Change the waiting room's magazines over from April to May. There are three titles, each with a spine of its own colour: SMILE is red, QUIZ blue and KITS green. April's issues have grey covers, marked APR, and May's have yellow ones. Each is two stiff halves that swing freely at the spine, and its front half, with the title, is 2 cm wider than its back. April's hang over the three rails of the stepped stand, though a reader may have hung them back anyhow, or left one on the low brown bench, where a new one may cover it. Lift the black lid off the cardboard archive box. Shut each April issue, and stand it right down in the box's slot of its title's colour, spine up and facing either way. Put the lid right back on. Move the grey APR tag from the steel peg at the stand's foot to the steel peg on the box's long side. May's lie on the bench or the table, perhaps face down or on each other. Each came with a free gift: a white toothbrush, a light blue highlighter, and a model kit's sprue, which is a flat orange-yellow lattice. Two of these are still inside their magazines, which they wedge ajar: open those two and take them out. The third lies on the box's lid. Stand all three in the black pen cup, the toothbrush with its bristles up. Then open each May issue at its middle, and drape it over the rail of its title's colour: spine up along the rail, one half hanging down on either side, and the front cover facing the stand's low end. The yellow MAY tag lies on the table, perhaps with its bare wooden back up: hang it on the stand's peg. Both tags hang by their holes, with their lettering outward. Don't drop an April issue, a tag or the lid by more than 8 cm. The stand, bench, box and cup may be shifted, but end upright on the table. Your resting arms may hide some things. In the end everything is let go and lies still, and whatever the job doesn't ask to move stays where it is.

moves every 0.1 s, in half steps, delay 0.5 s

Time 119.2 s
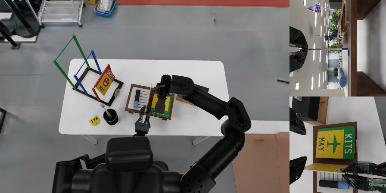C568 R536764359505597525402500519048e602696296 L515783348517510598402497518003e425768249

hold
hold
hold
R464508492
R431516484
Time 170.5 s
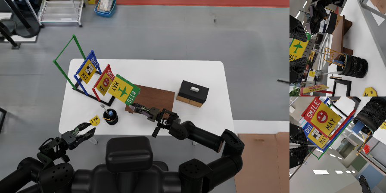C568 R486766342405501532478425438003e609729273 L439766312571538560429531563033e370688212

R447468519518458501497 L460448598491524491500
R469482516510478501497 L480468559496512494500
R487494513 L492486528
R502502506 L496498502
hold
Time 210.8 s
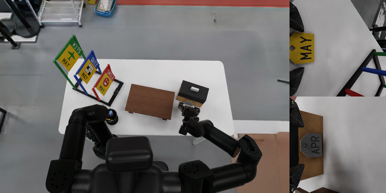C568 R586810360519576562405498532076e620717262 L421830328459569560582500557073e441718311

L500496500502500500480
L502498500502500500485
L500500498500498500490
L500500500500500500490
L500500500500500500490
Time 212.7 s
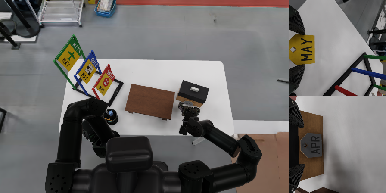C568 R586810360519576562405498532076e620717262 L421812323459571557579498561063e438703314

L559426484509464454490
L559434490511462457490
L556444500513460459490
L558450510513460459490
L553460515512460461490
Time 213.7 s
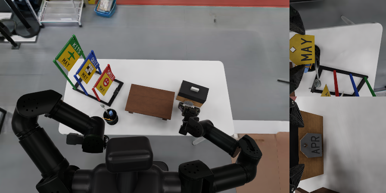C568 R586810360519576562405498532076e620717262 L447774308486587547505453588063e406664300

L534492536512452469490
L532494538510452471490
L528498540510452471490
L525500544510450473490e503552518
L521506543510450475490e513552523
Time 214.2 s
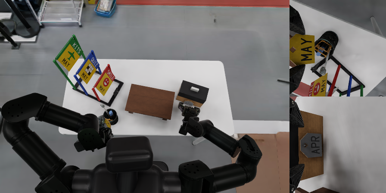C568 R586810360519576562405498532076e620717262 L459768315494584554454450573063e396669295

L521512545508450474490
L517520547507448476490
L515524553507446478490
L513534551505448480490
L510538557507448480490e552536529
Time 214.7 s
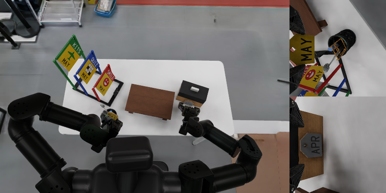C568 R586810360519576562405498532076e620717262 L466766327489580560416461537063e396679299

L508550559505446482490e558534530
L500560560503446484490
L496572562501444486490
L500576566501442486490
L502584570501442486490e575556515
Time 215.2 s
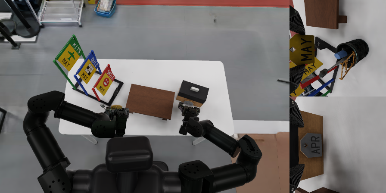C568 R586810360519576562405498532076e620717262 L470771341477578558403479489063e404691306

L502592570499444486490e582560509
L499596576501446490490
L499604572499446490490
L502596560499452490490
L501588552497458492490
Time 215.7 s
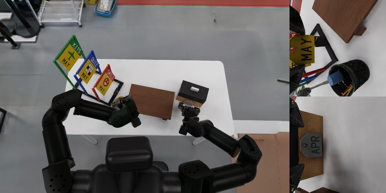C568 R586810360519576562405498532076e620717262 L470787358462581544419494442063e420705311

L498552528496476496490
L496520502498490498490
hold
hold
hold
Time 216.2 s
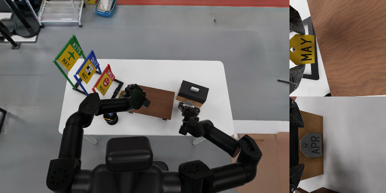C568 R586810360519576562405498532076e620717262 L470811376455586525452500412063e442721310

hold
L496502502
L490504503500500502490
L488506505502502504490
L488504505
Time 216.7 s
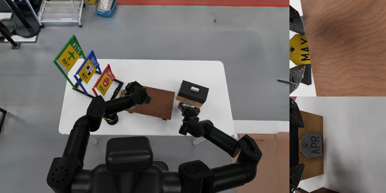C568 R586810360519576562405498532076e620717262 L470815378454586521459500409063e449726307

L486506505
L486504505
L486506505
L484506505
L486504503
L488504503e494512496
L488506505e494514494
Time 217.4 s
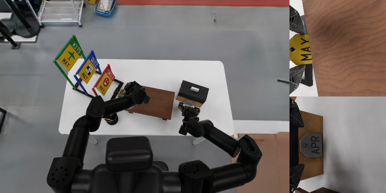C568 R586810360519576562405498532076e620717262 L468816379453586521458500409063e449726307

L488506503
L488504503
L490504505
L490504505
L494502504
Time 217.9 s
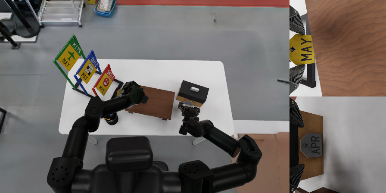C568 R586810360519576562405498532076e620717262 L465817380453585522457500409063e447727307

hold
hold
hold
hold
hold
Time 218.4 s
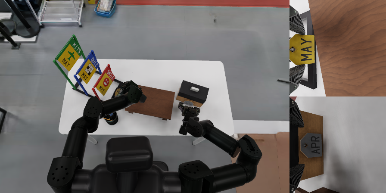C568 R586810360519576562405498532076e620717262 L462818381453585522458500409063e446728306

L500500500500500500514
L500500500500500500514
L500500500500500500511
L500500500500500500505
hold
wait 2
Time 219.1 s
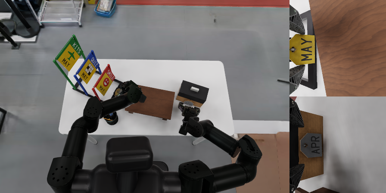C568 R586810360519576562405498532076e620717262 L462818381453585522458500409068e446728307

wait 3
L512478495
L525454490
R497478492 L535432490
R495454484 L533424488
R493438484 L531414486
R491434485 L527408484
R489436485 L523414487
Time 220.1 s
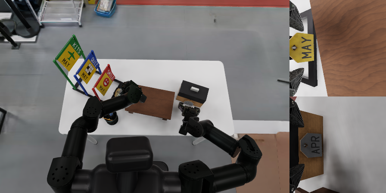C568 R586810360519576562405498532076e621716262 L463816380453586520459499409076e445727307

R491438485 L519422489
R494462494 L510454495
R496484502 L502484502e502478506
R496496502 Le502486504
R498498502 L498496502
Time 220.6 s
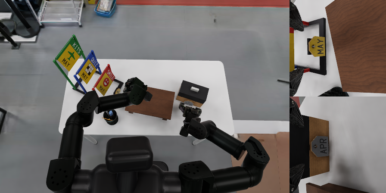C568 R585799355520577561405499532076e623710258 L471796375453586520459499409076e441718311

R498498502
R498498502
R498498502
R498498502
R498498502
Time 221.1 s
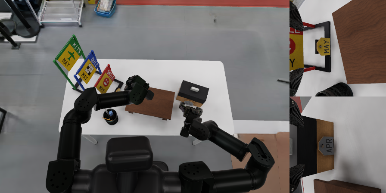C568 R584793354520577561405499532076e625707256 L473788374453586521458500409076e440712313

hold
hold
hold
hold
hold
hold
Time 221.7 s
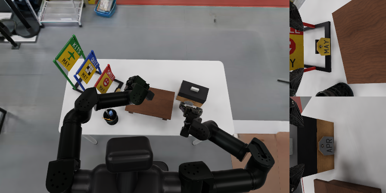C568 R584793354520576561405499532076e625707256 L473788374453586521458500409076e440712313

hold
hold
hold
hold
hold
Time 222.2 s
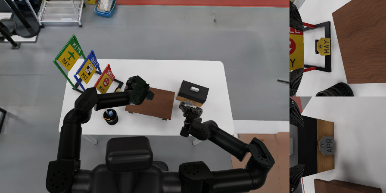C568 R584793354520576561405499532076e625707256 L473788374453586522458500409076e440712313

hold
hold
hold
hold
hold
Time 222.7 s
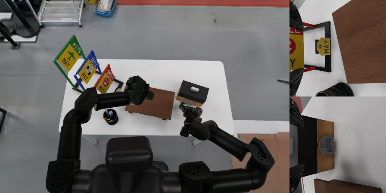C568 R584793354519576561405499532076e625707256 L473788374453586521458500409076e440712313

done
